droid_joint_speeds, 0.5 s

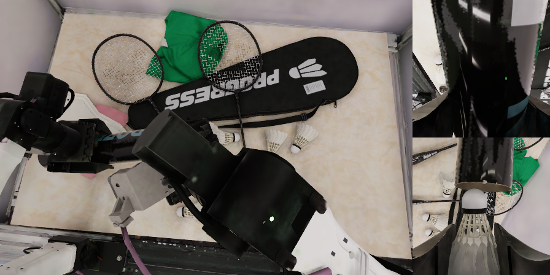R joints 61 111 137 -84 6 -63, 252 37 326, 32 41 -85, 76 42 49, 45. L joints -1 83 75 -80 8 -95, 248 247 179, 1 -13 -99, 100 8 0, 62. Camera 149 3 776, 25 3 -97, 10 -99 -1

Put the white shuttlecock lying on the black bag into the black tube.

[0.04, 0.07, 0.03, 0.03, 0.02, 0.03, 0.54, 0.00, 0.00, 0.00, 0.00, 0.00, 0.00, 0.77]
